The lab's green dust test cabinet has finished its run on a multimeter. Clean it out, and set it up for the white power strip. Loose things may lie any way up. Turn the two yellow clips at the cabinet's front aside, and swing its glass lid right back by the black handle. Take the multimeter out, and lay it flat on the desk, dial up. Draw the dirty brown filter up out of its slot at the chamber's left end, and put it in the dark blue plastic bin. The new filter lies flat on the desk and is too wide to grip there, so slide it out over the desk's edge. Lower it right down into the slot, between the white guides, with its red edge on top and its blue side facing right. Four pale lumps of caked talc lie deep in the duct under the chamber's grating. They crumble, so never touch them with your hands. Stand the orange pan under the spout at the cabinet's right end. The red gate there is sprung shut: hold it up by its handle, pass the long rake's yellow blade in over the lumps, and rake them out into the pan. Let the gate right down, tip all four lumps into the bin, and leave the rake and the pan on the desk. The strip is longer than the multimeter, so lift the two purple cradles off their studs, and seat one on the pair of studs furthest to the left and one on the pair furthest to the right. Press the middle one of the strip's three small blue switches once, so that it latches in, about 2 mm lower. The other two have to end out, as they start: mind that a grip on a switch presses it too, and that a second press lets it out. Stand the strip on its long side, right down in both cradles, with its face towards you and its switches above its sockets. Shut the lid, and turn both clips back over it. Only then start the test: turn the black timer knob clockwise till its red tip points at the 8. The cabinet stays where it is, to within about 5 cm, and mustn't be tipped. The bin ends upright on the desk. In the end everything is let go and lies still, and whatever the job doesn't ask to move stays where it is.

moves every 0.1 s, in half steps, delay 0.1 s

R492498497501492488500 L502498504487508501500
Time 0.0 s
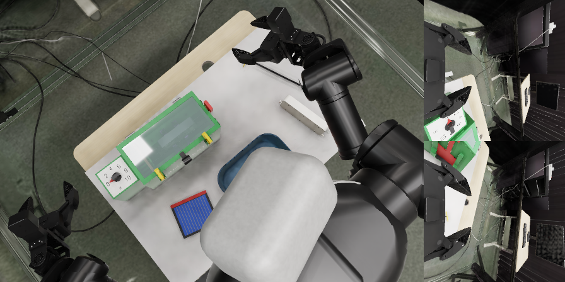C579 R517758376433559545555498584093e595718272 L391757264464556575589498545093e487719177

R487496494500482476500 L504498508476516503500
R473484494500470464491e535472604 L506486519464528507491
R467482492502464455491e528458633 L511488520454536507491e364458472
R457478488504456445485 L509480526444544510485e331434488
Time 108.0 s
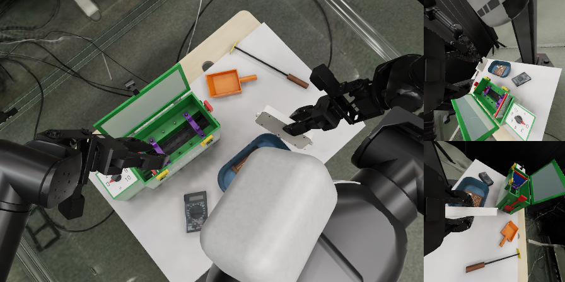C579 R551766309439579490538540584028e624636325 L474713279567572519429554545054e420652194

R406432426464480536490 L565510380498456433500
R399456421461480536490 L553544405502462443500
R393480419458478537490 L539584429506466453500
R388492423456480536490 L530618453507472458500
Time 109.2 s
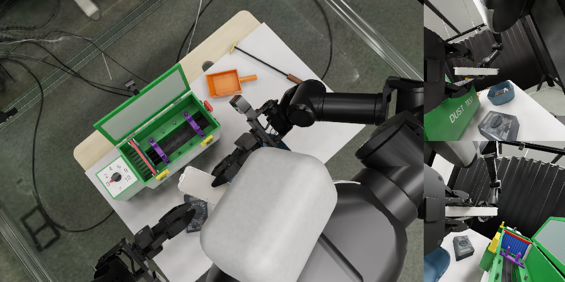C579 R501755267430503428473592530028e612701303 L490755253576502565474592529051e435684161

R501496496
R502496494
R501496496
R501496496
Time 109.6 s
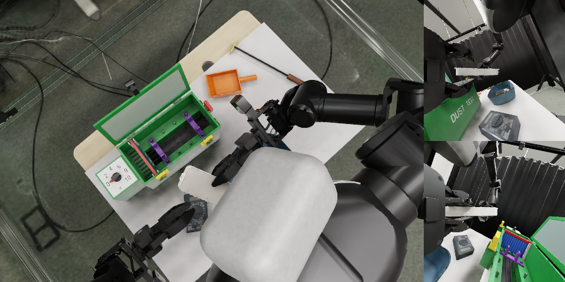C579 R501755267430503429473592530028e612701302 L490755253576502565474592529051e435684161

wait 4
L510500517
L521498534499502502500
L530494538
L532492534
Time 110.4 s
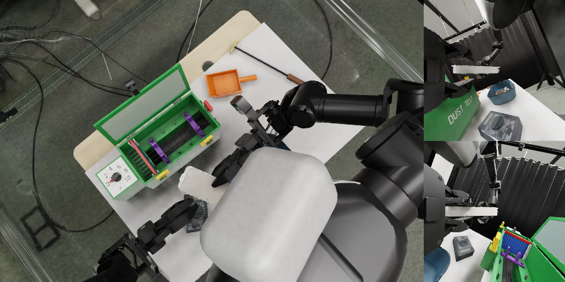C579 R501755266430502429473592529028e612701302 L492756257576503564472592528051e435686163

L532496527
L532496524
L520496514501502498462
L509494504501502498462
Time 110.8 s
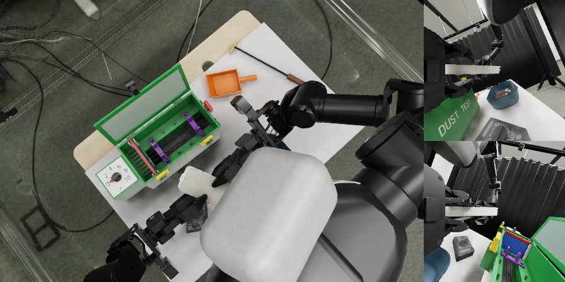C579 R501755266430502429473592529028e612701302 L498756262577503564472592528047e436688166

L501498498500500500471
L500500500500500500485
L500500500500500500486
L500500500500500500486
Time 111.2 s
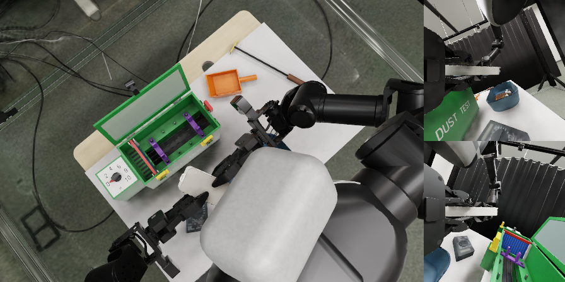C579 R501755266430502429473592529028e612701302 L498755263577503564473592529028e436689166

hold
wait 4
R500500500500500500522
R500500500500500500522
R499500502500500500518
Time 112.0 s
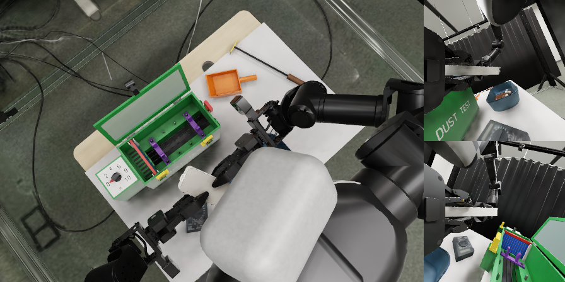C579 R501754266430501429472592528042e612701302 L498756263577503564472592529028e436689166

R501506503501500498507 L503496499
R501504503 L503496499
R501504503
R501506503
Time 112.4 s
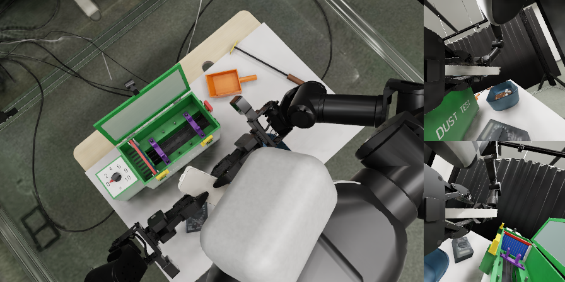C579 R501754266430501429472592528048e612701302 L498756263577503564473592529028e436689166

R501506503
R524504526
R545504548
R565504568520490499500
R575496571536478500500
R578484578553468505500 L493488510486492495490
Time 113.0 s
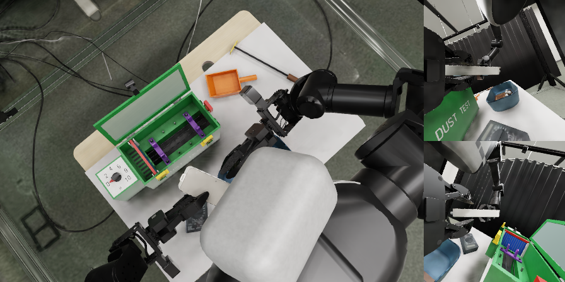C579 R511754274435506425470590533048e616694307 L499755263577503564473592529028e436688166

R578480578562462506500 L485476521474484492490
R579476576564460505500 L479456534463478487490
R579476576564460505500 L473444542454472483490
R570476582564460505500e528406526 L471432546445468482490
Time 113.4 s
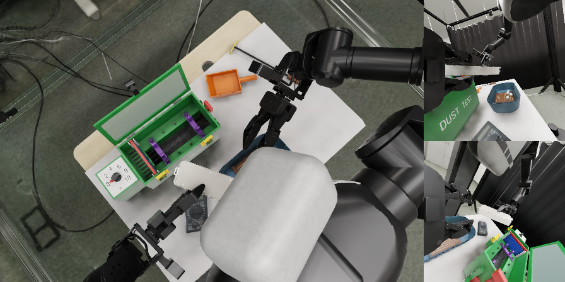C579 R528750289456538419454568557048e622676318 L495751268567514573478598502028e434683162

R561478588564460505500 L471428550440464481490
R548478596563460507500 L471424553441464479490
R543480604564460505500 L472426551441464479490
R535476609564460505500 L471448553442464482490
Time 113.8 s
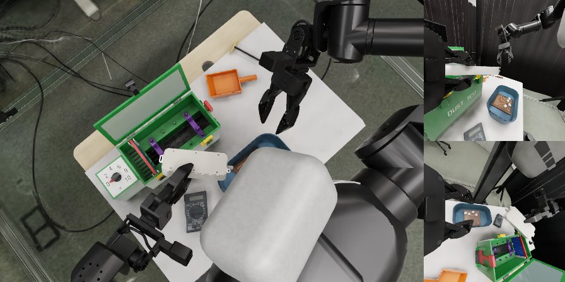C579 R541746309478575438430533564048e626656322 L487738279548544576504585448028e430674159

R534476606562462506500 L474466555443464480490
R530478594554466506500 L477496559441464479490
R528482582548472504500 L475516565443466480490
R519486561535480502500 L474526567443464480490e508574627
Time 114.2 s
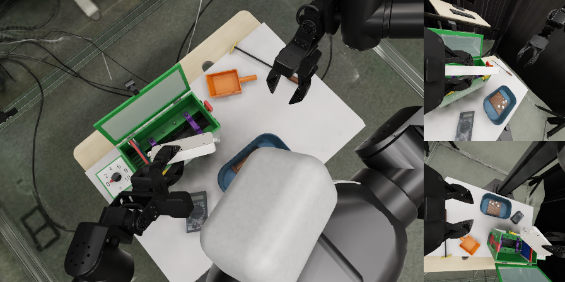C579 R546742326486592464416508553048e627643323 L481739287538568562530555422028e429676168

R517490546526486501500 L470530569443462480490e518566643
R509496526513492502500 L475524565450466481490
R507498512 L474522560457472485490
R503500507 L477516547468478490490
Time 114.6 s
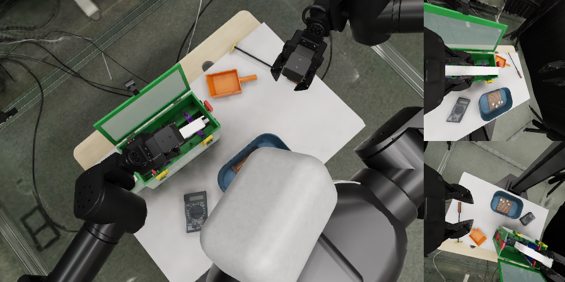C579 R549740333488596476411500545048e627635322 L476747297535585539556514418028e431687193

R502500508 L483510535477484491490
R502500508 L493504517489492495490
R502500508 L495500511
R502500508 L498498506
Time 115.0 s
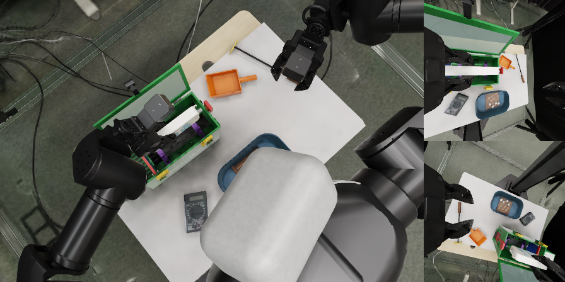C579 R549740333488596476411500545048e627635322 L473749302536588530564500423028e433687206

R502500508 L499498504
R499500504 L499496504
L499496504
L499496504
L499496504
L499496504
L498498503
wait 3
L499528502
L497558498499502502490
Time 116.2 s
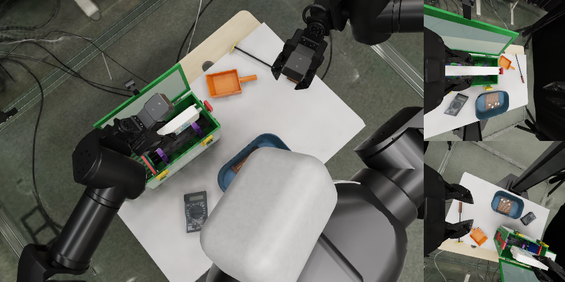C579 R549740333488596477411500546048e627635322 L473750303536588531564501423028e434687206

L498566492
L503558492
L502548497
L503546495
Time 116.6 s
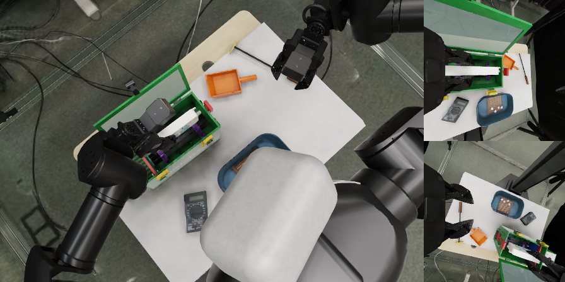C579 R549740333488596477411500546048e627635322 L472760303536588530563501423028e435690205

L503548495
L501554496
L495538494
L498512499
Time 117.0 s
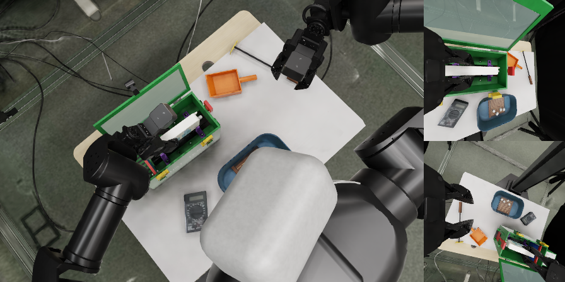C579 R549740333488596477411500546048e627635322 L473769303536588529563500422028e437693204

L500504500
L500504500
hold
hold
L498504499
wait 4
L498502499500500500517
L498502499500500500517
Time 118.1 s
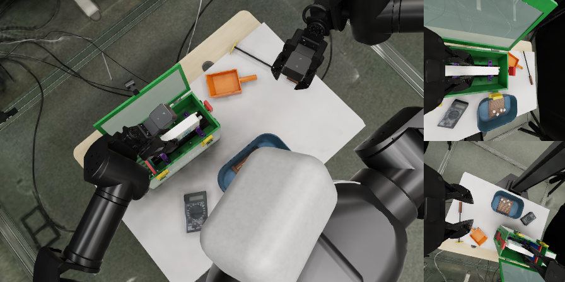C579 R549740333488596477411500546048e627635322 L473770303536588530563500422029e438693204

L499502497500498500513
L502502497500498500505
L503502495
L501500496
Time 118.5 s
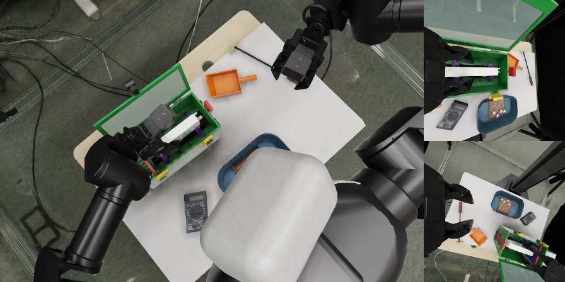C579 R549740333488596477411500546048e627635322 L472770303536588530564501423042e438693204

hold
L501480496
L502460497
L501440503
L498432503
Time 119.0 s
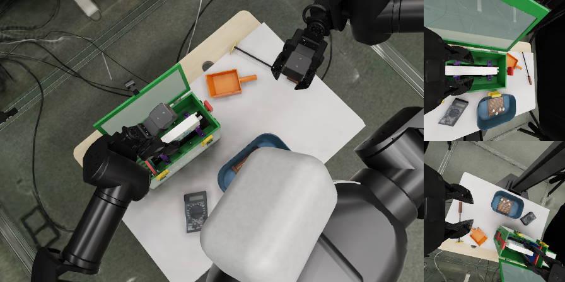C579 R549740333488596477411500546048e627635322 L473764302536589530564500423042e436692204

L498442503
L499456502
L501478498
L500492500
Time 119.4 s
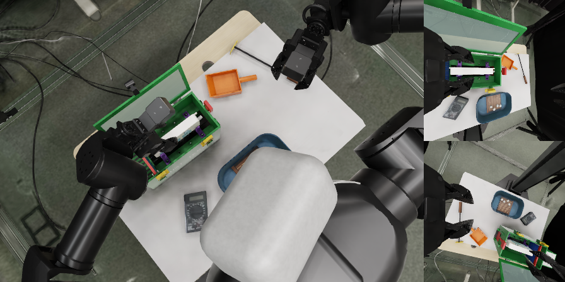C579 R549740333488596477411500546048e627635322 L472755303536588530564501423042e434689205

hold
hold
L496482502499512509500
L490464508499524519500
L485442519504540529500
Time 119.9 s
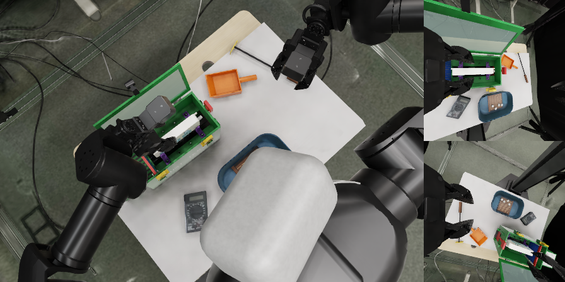C579 R549740333488596477411500546048e627635322 L471752303533590528560503420042e433685207

L484430520504550537500
L477416523504556544500
L476410525505560549500
L475408526505562549500
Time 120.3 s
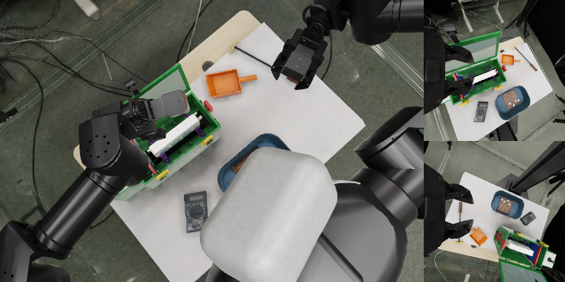C579 R549740333488596477411500546048e627635322 L467737307517596521525517405042e428669216

L473410525505562549500
L467428531505560549500
L463444533505560549500
L460474533503560548500e506458516
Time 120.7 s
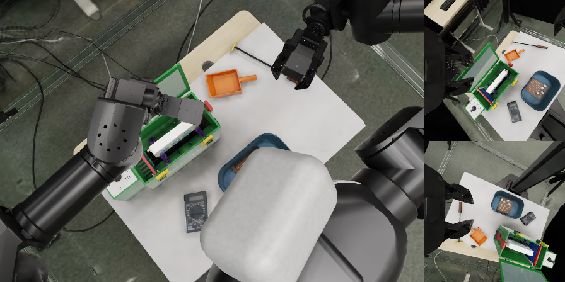C579 R549740333488596477411500546048e627635322 L461719314489596525467520408042e427650223

L458494537503558548500e507472515
L461510532501550542500
L466510528502544536500
L474508521501532527500
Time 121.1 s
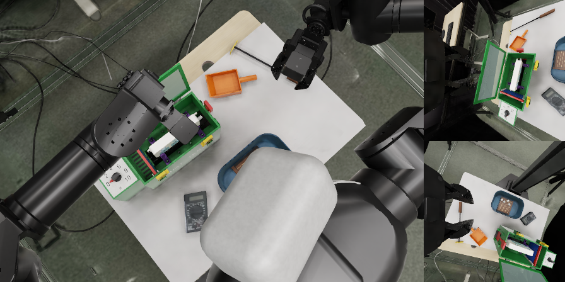C579 R549740333488596477411500546048e627635322 L454718321473590534433508426042e428644225

L481508514499522519500
L484520516500512510500
L481538516
L485546514
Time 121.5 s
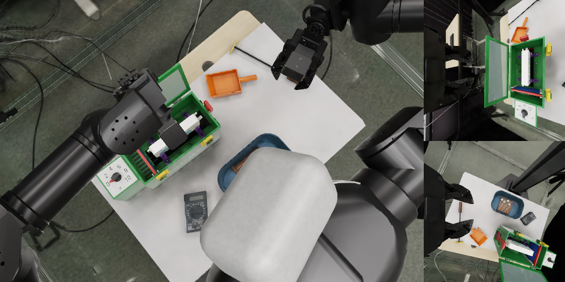C579 R549740333488596477411500546048e627635322 L450721325468586540423501436042e429642227

L487546513
L493528507497500501469
L497512501497500501469
L500502500500500500476e498510499
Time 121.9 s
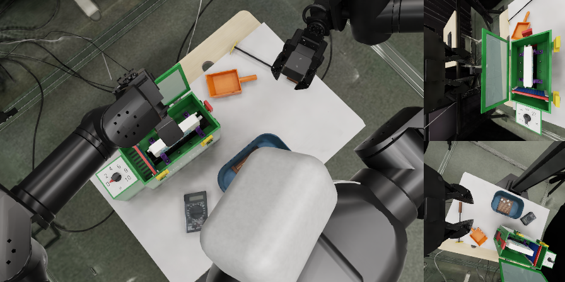C579 R549740333488596477411500546048e627635322 L448727327468586539423500436024e430645229

L501502498500500500489e499510497
L501502498500500500489
L501502498500500500489
hold
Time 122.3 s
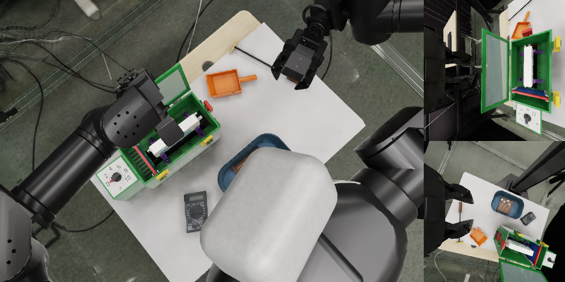C579 R549740333488596477411500546048e627635322 L448727327468586539423500436024e430646229

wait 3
L523494474493500495490
L541484451491500492490
L562488426488502489490
L575496411485502487490
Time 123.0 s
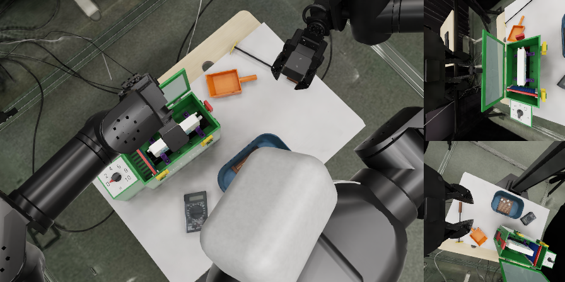C579 R549740333488596477411500546048e627635322 L455724319471589535423500436024e428646226

L580514404483502486490
L579530406483502486490e490538479
L575552411483502486490e494552484
L573566414481500485490
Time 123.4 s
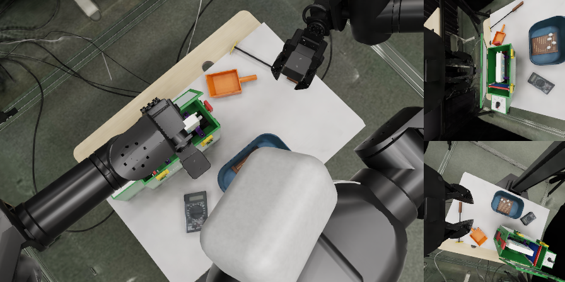C579 R549740333488596477411500546049e627635322 L468727303479594526423500436024e426649222

L564584425481500485490
L554594435483500486490
L539592454486500488490
L528588466490500490490
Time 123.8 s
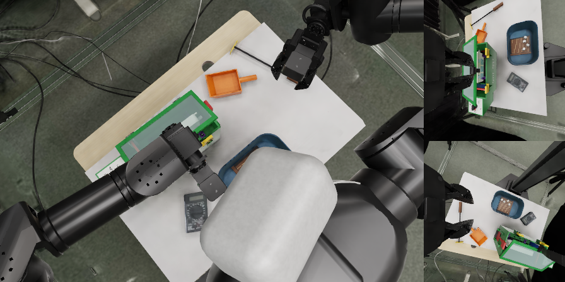C579 R549740333488596477411500546049e627635322 L480744288489598513423500436024e427659221

L517574478490500493490e511546498
L511564483490500493490e513540499
L506536492495500497490
L502512497
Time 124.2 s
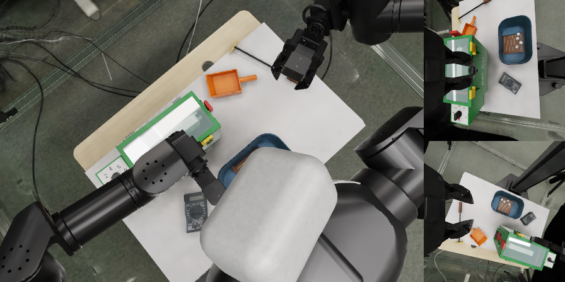C579 R549740333488596477411500546049e627635322 L484757284494600507423500436024e429667220

hold
hold
R492502494505486506500 L501502498498500499521
R482506488511472512500 L501502498498500499521
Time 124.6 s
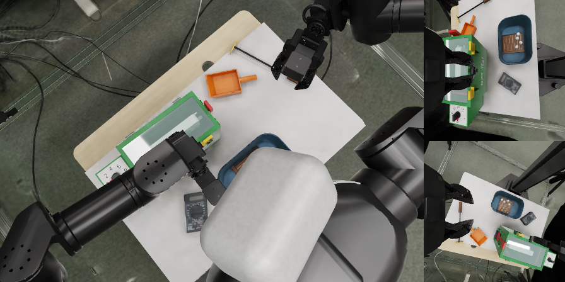C579 R548740334486597478409497542049e627635322 L484758283494600507423500436026e429667220

R474510477515458517500 L499472497500504500516
R468512473519448522500 L501440496502506501507
R460514466521438526494 L489448498506526502500
R458516462523432530494 L480472494508544503500
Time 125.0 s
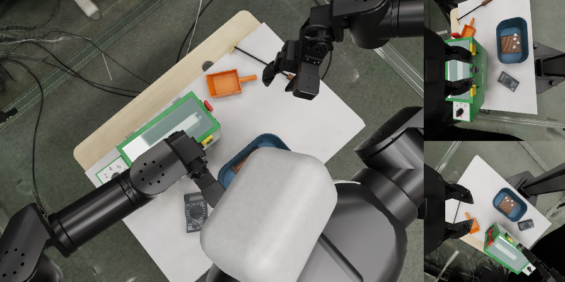C579 R540742329477596486403477504048e627637322 L485751282495600509417501444043e427663219

R455516460523432530493 L466492486508556506495
R458518462524434529500 L462500484509566504495
R453514463523432530495 L456504482509570504493
R452514464523432530500 L452502482509570504495e485476468
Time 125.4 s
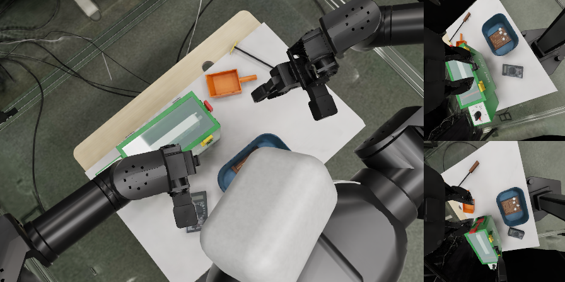C579 R531745321462592487422461451040e627644323 L479750279500598517401502489039e423656214

R448512469525434531495 L456500479511570502494e486486464
R450510471525434531500 L460498485510568500495
R449510468525432531500 L462498484511568498500
R449510468525432531500 L462496484511570498500
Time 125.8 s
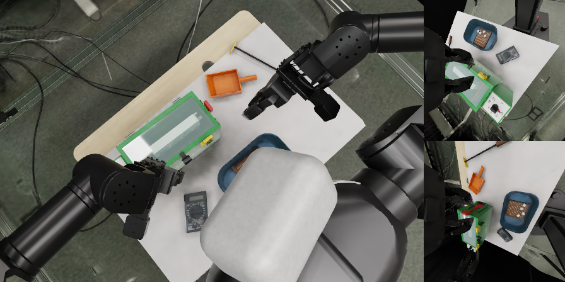C579 R522748315451585482461460417036e626655323 L472751275509597522406501535033e421652208

R449508465525432531500 L469496481507560497500
R450510463525432531500 L472496484507552497500
R454512461525432531500 L480502484504538498500
R455514460523434530500 L485504483501528498500
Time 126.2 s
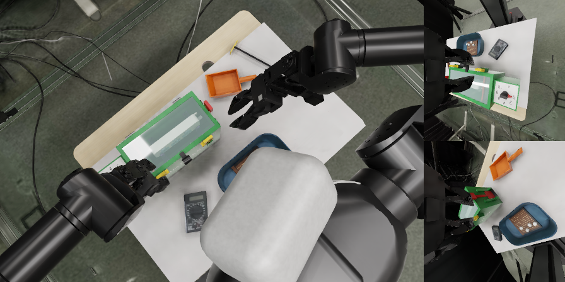C579 R511750309443577470516475405036e623666323 L466751273521595522430500571033e419649199

R463514462519442525500 L494502491501514498500
R467514470519450522500 L493500495
R476512481515462517500
R483512486509474511500e485530494
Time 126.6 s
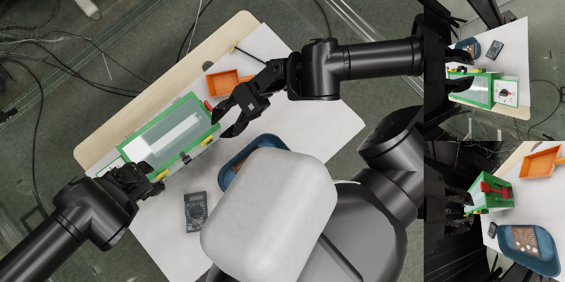C579 R503751302444571458557496418036e619674322 L465751271524595520436500577033e419648197

R493508495504488505500e492520494
R499504497
R502504504
hold
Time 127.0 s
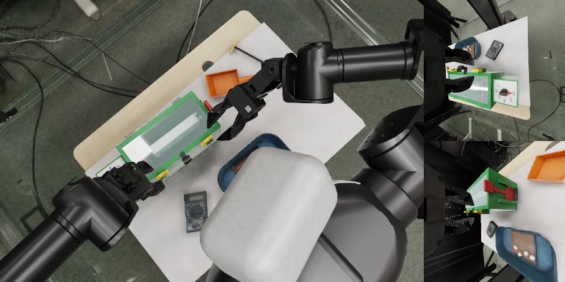C579 R501752301445570455564500423036e617677321 L465751271524595520436500577033e419648196

hold
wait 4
R490512490 L505518503
R480526484 L510536507
R479530478 L514542505
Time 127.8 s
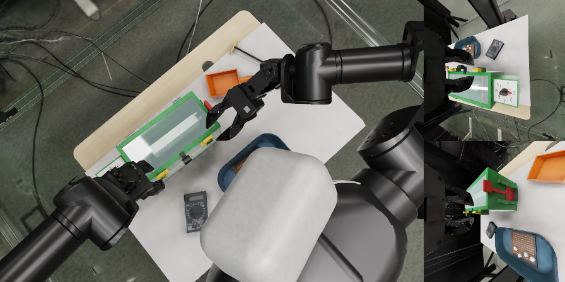C579 R500754300445570455564500423036e616679321 L465753272524595521436499577033e419648197

R480526484 L511538505
R488514492501500498472 L508522503498500499474
R496504499501500498472 L503510499497500501474
R499500502500500500480 L500502500500500500481
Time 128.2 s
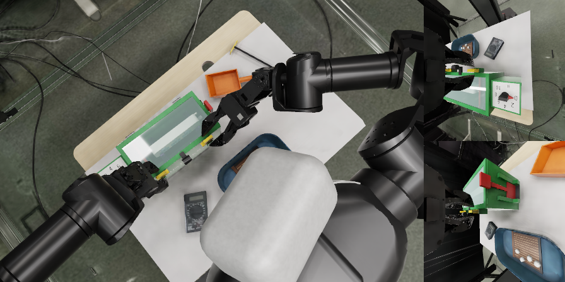C579 R497758298446571455564500423013e613684320 L467759273524595520436500577011e419652200

R498500499500500500494 L500502500500500500495
hold
hold
hold
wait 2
